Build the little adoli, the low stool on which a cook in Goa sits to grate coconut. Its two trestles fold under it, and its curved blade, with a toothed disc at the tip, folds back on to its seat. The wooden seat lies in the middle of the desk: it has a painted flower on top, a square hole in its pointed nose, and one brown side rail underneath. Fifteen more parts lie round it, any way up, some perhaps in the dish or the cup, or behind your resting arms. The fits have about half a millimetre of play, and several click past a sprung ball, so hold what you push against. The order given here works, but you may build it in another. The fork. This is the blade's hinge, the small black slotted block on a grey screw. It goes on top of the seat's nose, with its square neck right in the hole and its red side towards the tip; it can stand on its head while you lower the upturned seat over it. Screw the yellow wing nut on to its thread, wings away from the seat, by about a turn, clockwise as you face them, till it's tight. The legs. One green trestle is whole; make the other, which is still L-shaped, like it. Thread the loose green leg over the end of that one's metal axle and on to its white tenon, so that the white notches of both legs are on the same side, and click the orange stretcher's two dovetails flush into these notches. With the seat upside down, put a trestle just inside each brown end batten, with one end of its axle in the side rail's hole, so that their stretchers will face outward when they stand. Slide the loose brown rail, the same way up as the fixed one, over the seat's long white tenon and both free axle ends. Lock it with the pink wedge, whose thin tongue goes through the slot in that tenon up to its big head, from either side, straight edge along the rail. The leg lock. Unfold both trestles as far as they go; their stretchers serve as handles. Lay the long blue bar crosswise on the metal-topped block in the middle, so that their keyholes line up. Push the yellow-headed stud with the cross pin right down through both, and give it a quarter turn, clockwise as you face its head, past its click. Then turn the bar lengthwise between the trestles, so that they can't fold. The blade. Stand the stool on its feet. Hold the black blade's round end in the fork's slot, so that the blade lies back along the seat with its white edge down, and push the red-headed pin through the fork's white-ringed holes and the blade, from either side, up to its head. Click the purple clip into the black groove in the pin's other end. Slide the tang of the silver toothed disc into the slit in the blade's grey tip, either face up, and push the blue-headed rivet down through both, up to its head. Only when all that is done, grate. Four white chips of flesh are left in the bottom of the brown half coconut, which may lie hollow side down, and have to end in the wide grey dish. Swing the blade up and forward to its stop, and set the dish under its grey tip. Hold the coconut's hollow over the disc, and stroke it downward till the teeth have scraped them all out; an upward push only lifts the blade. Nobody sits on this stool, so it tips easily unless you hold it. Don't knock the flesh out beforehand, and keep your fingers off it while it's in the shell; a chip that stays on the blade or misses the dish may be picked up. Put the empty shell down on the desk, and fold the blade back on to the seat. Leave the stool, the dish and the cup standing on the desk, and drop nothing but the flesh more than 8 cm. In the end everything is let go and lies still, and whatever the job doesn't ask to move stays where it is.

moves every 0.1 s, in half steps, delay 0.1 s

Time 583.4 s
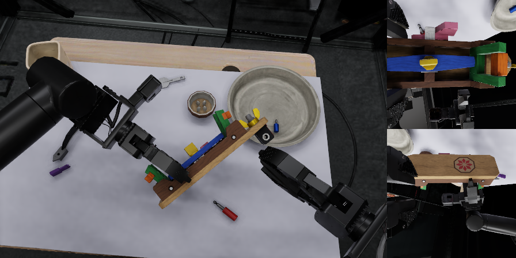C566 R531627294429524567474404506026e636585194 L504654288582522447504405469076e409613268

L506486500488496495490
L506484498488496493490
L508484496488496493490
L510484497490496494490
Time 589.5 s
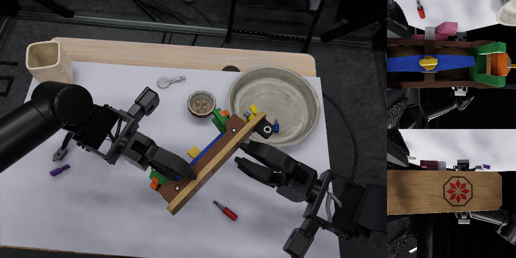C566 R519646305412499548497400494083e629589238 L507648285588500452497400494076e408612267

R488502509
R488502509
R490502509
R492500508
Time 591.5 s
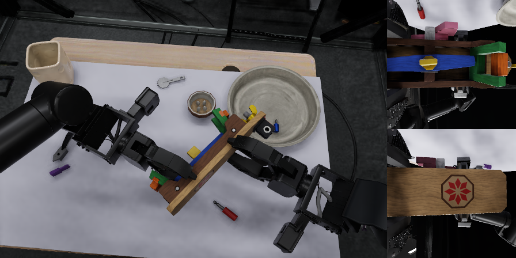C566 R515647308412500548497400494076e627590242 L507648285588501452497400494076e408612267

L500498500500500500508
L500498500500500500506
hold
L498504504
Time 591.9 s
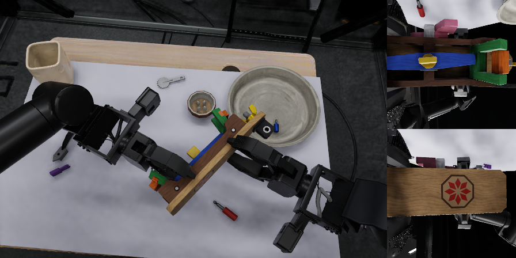C566 R515646308412500548497400494076e627590242 L507648285588500452496400494081e408612267

L498504504
L498504502
L498504502
L498504502
L498504502
L488504507
L477504513
L471504515
L471504513
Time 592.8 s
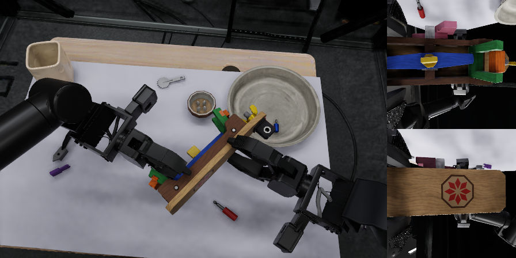C566 R515646308412500548497400494076e627590242 L504647287588500452496400494082e408611268

L482506507
L484506507
L480504509
R500496502 L478510509
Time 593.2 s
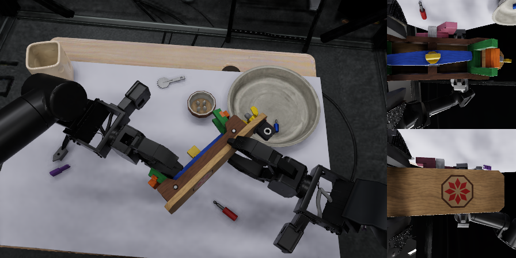C566 R515647308412501548496400495076e627590242 L501646289588499452495400494082e408610268

R498492500 L480514505
R498492500 L482514505e496484506
R496492500 L484512505e496484506
R496492500 L486514503
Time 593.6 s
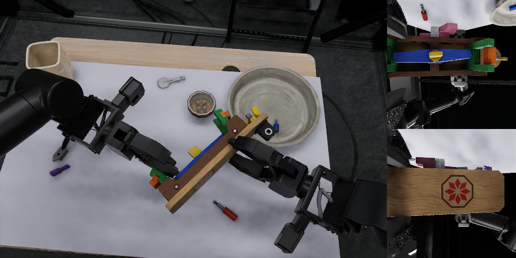C566 R516648308412501548496400495076e627590242 L498646291588499452495400494082e407608269

R496492500 L486514501
R496492500 L486512501
R496492500 L488512503
R496492500 L488512501
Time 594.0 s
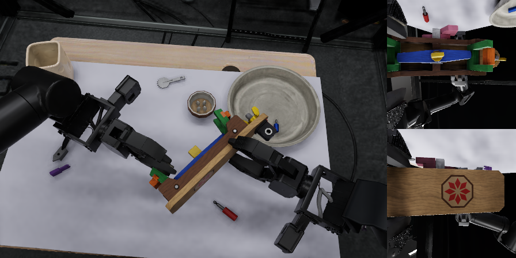C566 R516648308412501548496400495076e627590242 L496646292588499452495400494082e407607269

R496494500 L490514501
R498496500 L490514501
L490512501
L490512499
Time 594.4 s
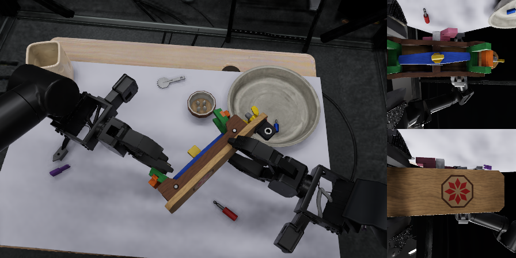C566 R515647308412501548496400494076e627590242 L495646293588499452496400494082e407607269

L490512501
L488512501
L490512501
L490512501
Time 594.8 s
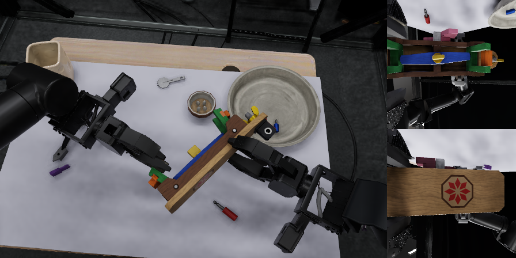C566 R515647308412500548496400494076e627590242 L493646293588499452495400494082e407606270

L488512501e500488504
L490512501e498488504
L492514500
L494512498
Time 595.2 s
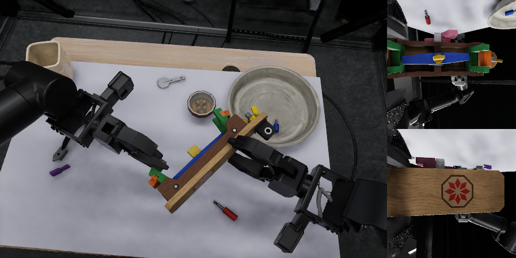C566 R515647308412500548497400494076e627590242 L492646294588499452496400494082e407605270

L496512496
L496512496
L496512496
L496512496
L496512496
L498508498
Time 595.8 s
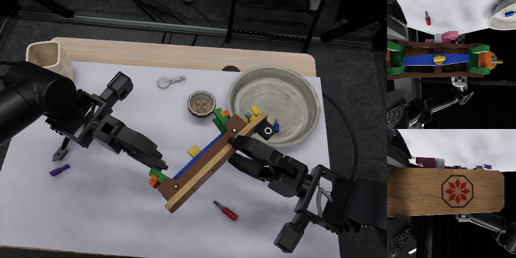C566 R515647308412500548497400494076e627590242 L492647294588500452496400494082e407604270

L498506498
L500504500
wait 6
R498494500496500500490 L488500501
R498488500494502498490 L476500505
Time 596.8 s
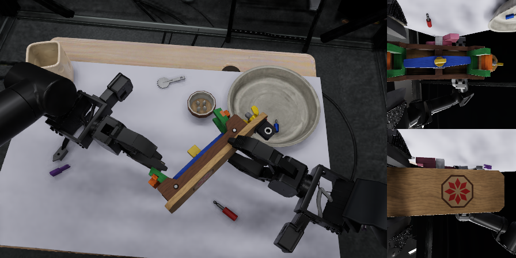C566 R515647308412501548497400495076e627590242 L491648294588500452497400494082e406604270

R498484500494504498490 L469500510
R498486500494504498490 L469500510
R498486500494502498490 L470500508
R498486500494504498490 L472500509
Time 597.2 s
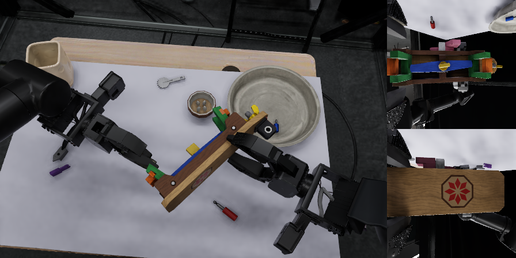C566 R515644308413505550495400500076e628588240 L485648295588500452497400494082e405603270

R498492500492504498490 L472500501
R498500500490504498490 L472500491
R498504502490504496490 L473500485
R498504500490504496490 L475498483
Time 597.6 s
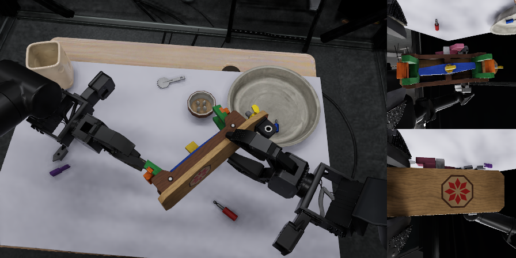C566 R514643308415509552493400506076e629587238 L481648294588500452497400494082e403602268

R498502500490506496490 L475498481
R498504500490506496490 L475500483
R496502498492504498490 L479500485
R496502500490504498490 L479500485
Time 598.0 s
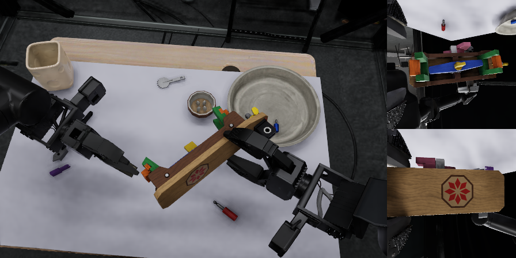C566 R514644308417515554491401514076e629586238 L476648291588500452497400494082e399601265

R498504500490504496490 L475500483
R498502500492504496490 L473500483
R498504500490504498490 L475500483
R498504500490504498490 L475500483
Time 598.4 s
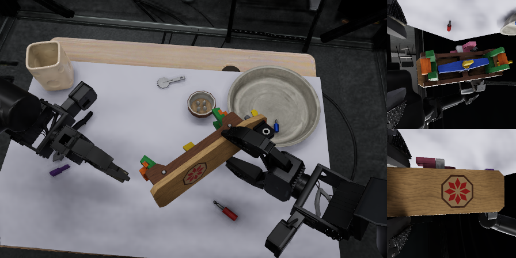C566 R513645308419521555489403521076e630585238 L471648288588500452497400494082e395600262

R498504500490506496490 L473500483
R498502500492504496490 L477500485
R496500498492502498490 L479500485
R496504500490504498490 L477498483
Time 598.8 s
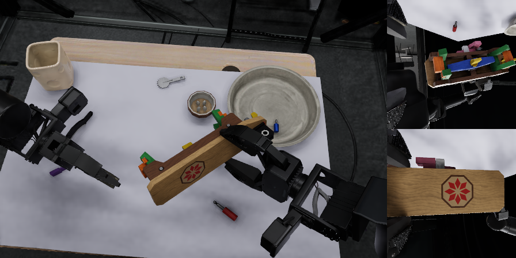C566 R513646308422527556487405528076e629585238 L467648285588500452497400494082e392599259

R496504500490506496490 L475498483
R494504498490504496490 L475500483
R494502498490504498490e500506500 L475500483
R496502500490504496490e500506500 L475500483
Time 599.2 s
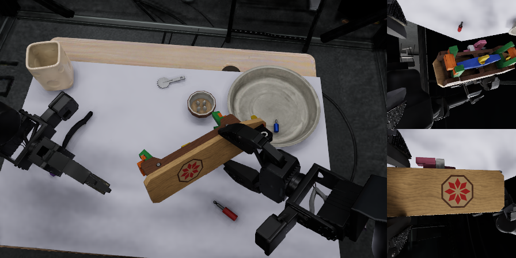C566 R512647308425533557486408536076e629584239 L462648281588500452497400494082e389598255

R498504500492504498490 L479500485
R494508500482508493490 L488500491
R492516498469512488490 L496500496
R484506497468512490490
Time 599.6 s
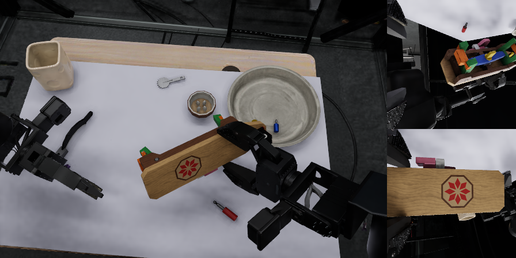C566 R512650308430544556485414549076e628585241 L459648279588500452497400494082e387597253

R486502501470514491490
R488506501469514488490
R486504503471514489490
R486504505471514489490
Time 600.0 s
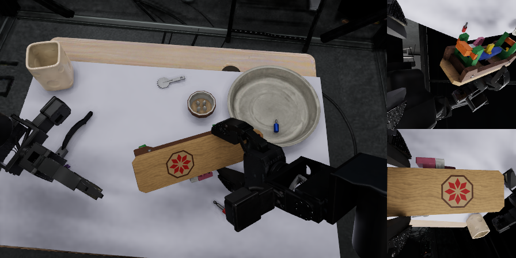C566 R510653307440563549485431571076e622582250 L459648279588500452497400494082e387597253

R488504507471514489490
R490506509469516488490e454508548
R490506509469516488490e452512548
R490508507468516490490
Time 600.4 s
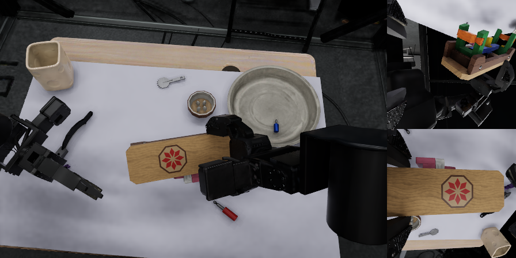C566 R508655307452579538488452587076e613582261 L459648279588500452497400494082e387597253

R490508507468516490490 Le500490506
R492510510467518488490 Le502490506
R490510509467518488490
R492510510469518488490
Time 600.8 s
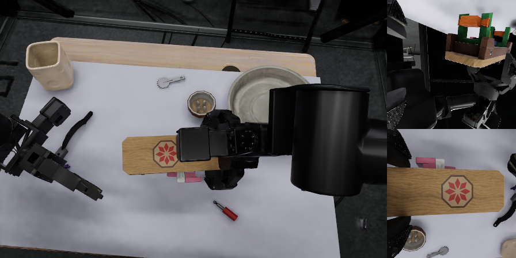C566 R506658306462590521495475597076e602582270 L459648279588500452497400494082e387596253

R492510508469518488490
R496506508480510495490
R500508508490506498490
R502514504492504498490
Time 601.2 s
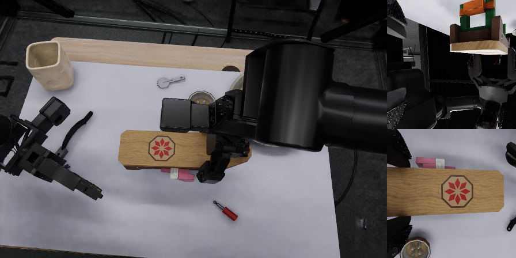C566 R505660307469595509503492600076e592581275 L459648279588500452497400494082e387596253

R498516498490504498490e486486507
R500514498492504498490e486484507
R504510504494504496490
R502510502
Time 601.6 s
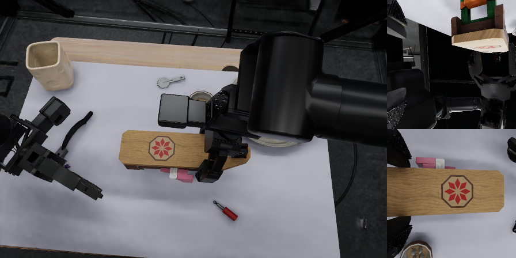C566 R504662307471596505506497600076e590580276 L459648279588500452497400494082e387596253

R500512498
R502512498
R502512498e502492500
R502512500e500490500
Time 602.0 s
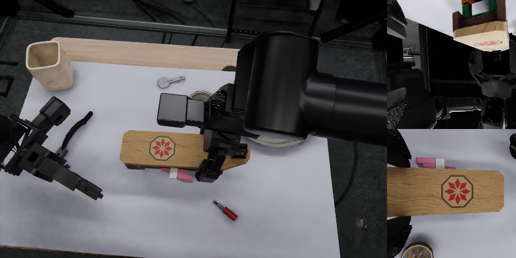C566 R504664307471596504506498600076e588580276 L459648279588500452497400494082e387596254

R502510502
R502510500
R500510498 Le502490506
R502512498 Le502490506
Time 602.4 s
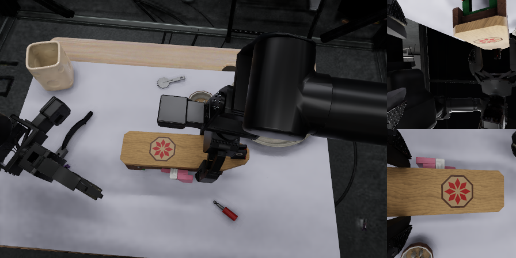C566 R504665307472596504506498600076e588579276 L459648279588500452497400494082e387596254

R502512500
R502512500
R502508498
R500504498
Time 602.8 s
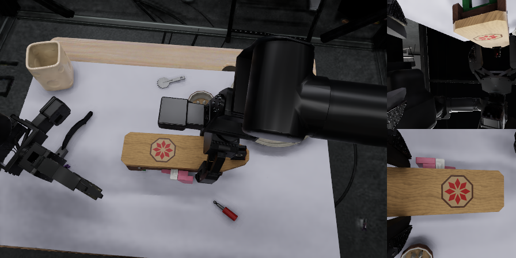C566 R505667307472596504506498600076e588580276 L459648279588500452497400494082e387595254

hold
hold
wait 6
R506506500500500504490
R510510501
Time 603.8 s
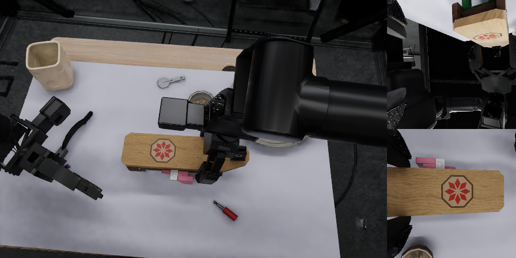C566 R504667307470595503506498600076e589580276 L459648279588500452497400494082e387595254

R510508499500500502490
R506506496500500504490
R508508498500500506490
R510508499
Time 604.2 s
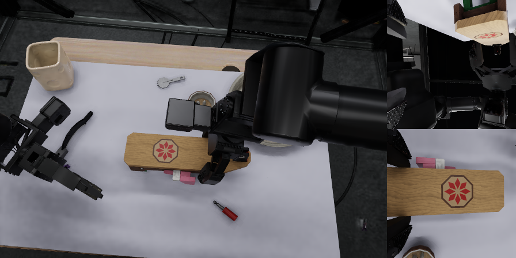C566 R506669307468595503507499600076e592581275 L459648279588500452497400494082e387595254

R504504498
R504504498
R502504498
R502502498
R502502498
R502504498
R502502498
R502502498
R502504498
R502502498
R502502498
R502504498
R502504498
R502502498
R502502498
R502502498
R502502498
R502502498
R502502498
R500500500
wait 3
R494500500
R488502501
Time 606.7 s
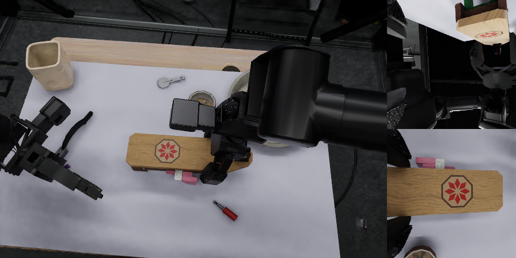C566 R507669307467594503507499600076e593582274 L459648279588500452497400494082e387595254

R490500499
R490502499
R488502501
R490502501
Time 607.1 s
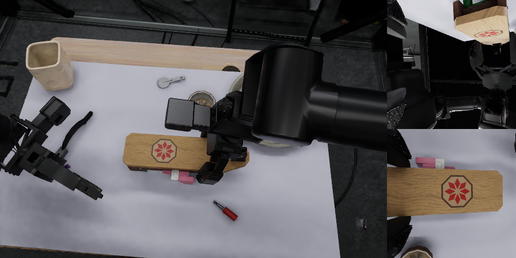C566 R504669307467594503506499600076e591582275 L459648279588500452497400494082e387595254

R492500500500500496490
R490498499500500492490
R492498500500500494490
R496498500
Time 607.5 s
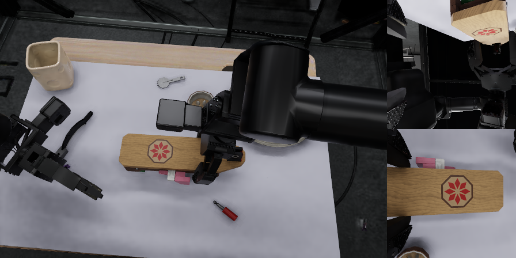C566 R503669307471595503506499600076e587582277 L459648279588500452497400494082e387595254

hold
hold
R500500500500500500514
R500500500500500500508
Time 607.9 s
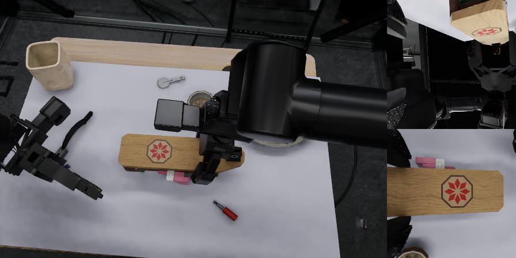C566 R502669307471596503506499600076e587582277 L459648279588500452497400494082e387595254

R498500500500500500507
R498500500500500500505
hold
hold
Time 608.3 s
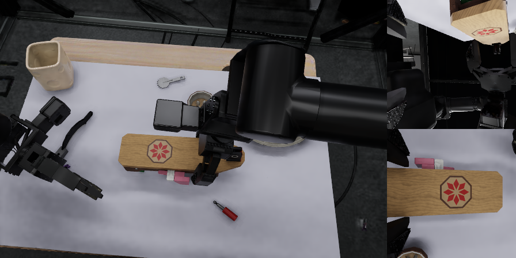C566 R502669307471596503506499600083e587581277 L459648279588500452497400494082e387595254

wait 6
R504488498 L496502506504500504500
R508476496500502500500 L494504510506498506500
R510468499 L493504512506498508500
R508468498500502500500 L491504512506496508500
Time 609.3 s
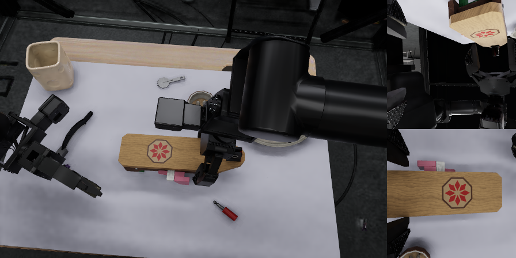C566 R503666306471596503507499600083e587580277 L458649280588504453500400491082e387594254

R508470496 L491502514508496508500
R508470498502502498500 L491502514506498506500
R510470499502504498500 L493502514506498506500
R506472498e506468496 L493504512506498506500
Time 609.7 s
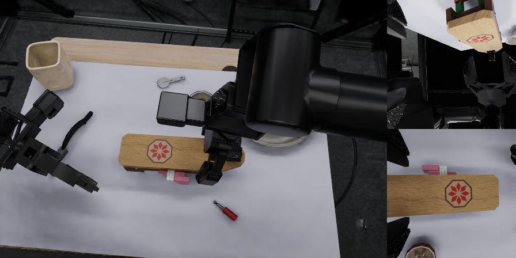C566 R505661305472596503509499600083e589577276 L457650282588511455506401487082e386593254

R508474494500504500500e506464496 L493502512506496506500
R512474495500506498500 L493502512508496508500
R512476491500508498500 L493502512508498508500
R508474490502506498500 L493502514506498508500
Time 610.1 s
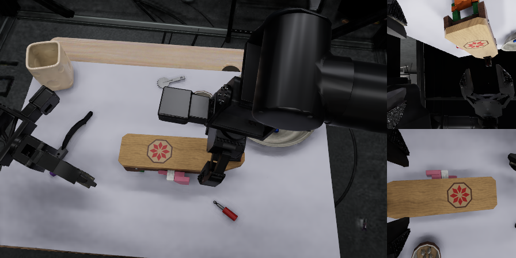C566 R507655303473596504514500599083e590572276 L455651285588519457512402482082e386591253

R508472490500506498500e504466494 L491504514506496508500
R508472490500508498500e504456492 L491502514508496508500
R512472497502508498500 L491502512508498508500
R510480497 L494500510504498506500
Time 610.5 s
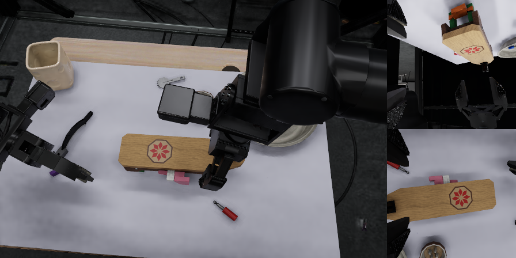C566 R508650300474596505519500598083e590567275 L454652287588526460519404478082e385590252

R512486491500508498500 L491502512506496506500
R515488481500512496500e506466490 L489506515507496510500
R517488483500512496500e507458488 L489504517509496510500
R519488485502512496500 L491504518509496510500
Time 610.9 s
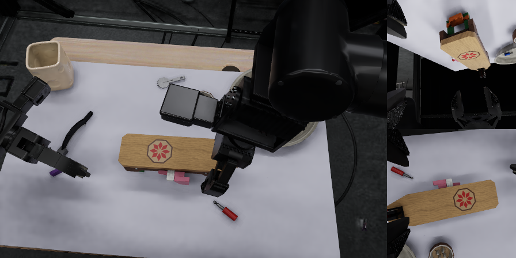C566 R510648297476597505524501597083e591563273 L453654290587533463524406475082e384589252

R519490481500512496500 L489504517509496510500
R515492485500510498500 L493502514506498508500
R515496487500510498460 L493502514506498508460
R517498481498512496460 L491504516507496510460
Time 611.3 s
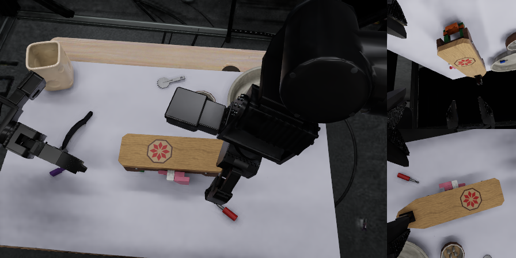C566 R513646293478597507532501595081e593558271 L451655293585541467532410470080e384588251

R517500477498514496460 L491502516509496510460
R519500479500514496472 L489502515509496510466
R519502477500512496489 L489504517509496510482
R515500483500510498500 L491502514508496506490
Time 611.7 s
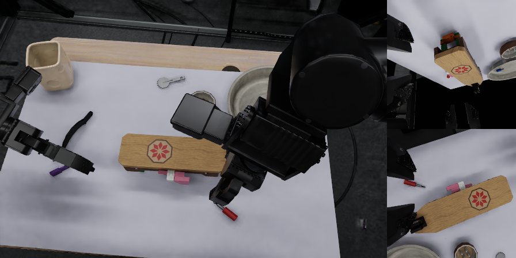C566 R516646288481598508542501591041e595556269 L449657296582550472540415465036e383587250

R515508485500508498500 L491502512506498506500
R515516485500510498500 L491504516507496510500
R513520479498510498500 L491504518509496512500
R513520481498510498500 L491502516509496510500
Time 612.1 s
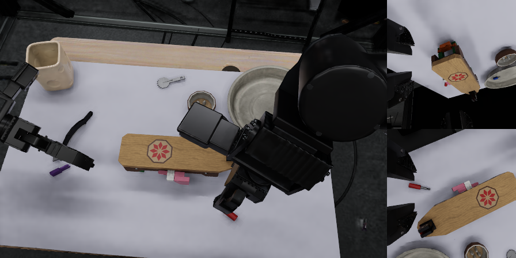C566 R519648285483598509548501588040e598555268 L447658299579557477546420462030e382586249

R515520481498510498500 L489504517509496510500
R513516485498508498500 L491502512506498508500
R509520486 L494500510506498506500
R506526490500504498500 L493502512506498506500
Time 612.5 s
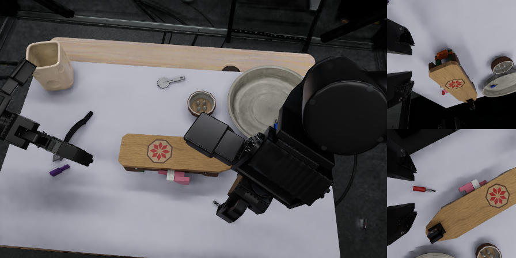C566 R521651282485598509553501585040e599556267 L446660302575563482552426459029e382585248

R506530490500506498500 L493502512506498506500
R507530488 L493502512508496508500
R507530488498504498500 L493502512508496508500
R506530490 L491502512506498506500
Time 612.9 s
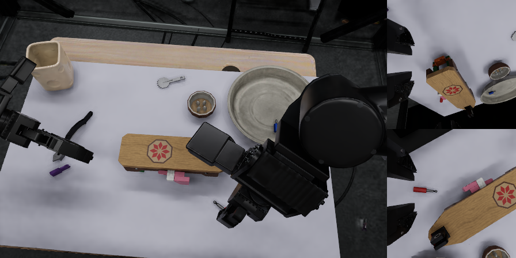C566 R522657280486599509556500583040e600559268 L444661305572568486558431456029e381584248

R507530488498504500500 L491502512506498506500
R506526490500504500500 L494502510506498506500
R506526490500504498500 L494500510506498506500
R506528490498504498500 L493502512506498508500
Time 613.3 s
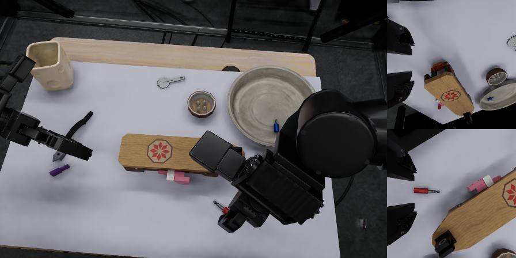C566 R523662278487599509559500581040e601563268 L443662307568573490562436454029e381584247

R506530490498504500500 L493502512506496508500
R506530490500506500500 L493502512506498506500
R507530488 L492502510506498506500
R507530488498504498500 L491502512508498508500
